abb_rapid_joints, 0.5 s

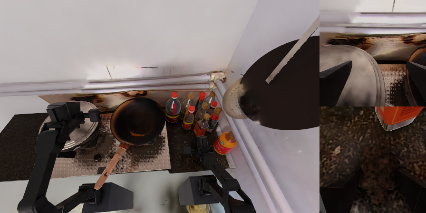R joints 1 63 16 -11 4 6, 240 -321 15, 54 -7 -84, -12 -99 0, 56. L joints -1 68 81 -42 -1 0, 357 307 357, 87 0 -49, 0 -100 0, 86. Camera -60 -62 885, 62 -3 -79, -6 -100 -2
T_ROB_R: MoveAbsJ [0.5,62.5,16.2,-11.1,4.2,6.3], vmax, fine, tool0;
T_ROB_R: g_MoveTo 55.6;
T_ROB_L: MoveAbsJ [-0.7,68.1,80.6,-41.8,-0.7,-0.2], vmax, fine, tool0;
T_ROB_L: g_MoveTo 86.0;

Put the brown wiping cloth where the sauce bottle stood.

T_ROB_R: MoveAbsJ [0.7,62.7,16.5,-11.2,4.3,6.4], vmax, fine, tool0;
T_ROB_R: g_MoveTo 44.7;
